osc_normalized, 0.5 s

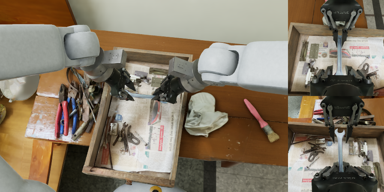R 401 66 146, 0 51 -86, 100 0 0, 12. L 401 133 149, 0 -42 -91, -100 -1 0, 35. Camera 89 61 951, 36 4 -93, 12 -99 0

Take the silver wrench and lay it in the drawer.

[0.098, -0.065, -0.165, 0.005, 0.001, 0.002, 1.00, -0.057, 0.255, 0.152, -0.032, 0.025, 0.257, 0.28]
